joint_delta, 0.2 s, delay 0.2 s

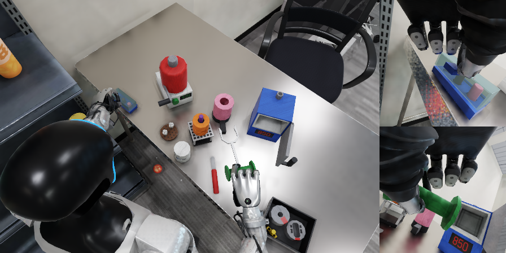R joints 15 -41 -14 3 -78 -21 -58, 235 -265 94, 65 34 -68, -61 -32 -73, 20, tips 14 -88 135, 13 -122 135, 15 -88 86, 26 -92 78, 38 -100 70. L joints -44 54 -38 -5 -15 56 30, 387 187 43, 46 -47 -75, 76 64 7, 0, tips 10 96 125, 8 111 123, 11 95 81, 26 99 78, 41 102 69. Camera 1 -184 781, 43 13 -89, 28 -96 0

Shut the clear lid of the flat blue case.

R500500500500500500500480t500501500i500501500l500500500 L525508513495497486517500t500500500
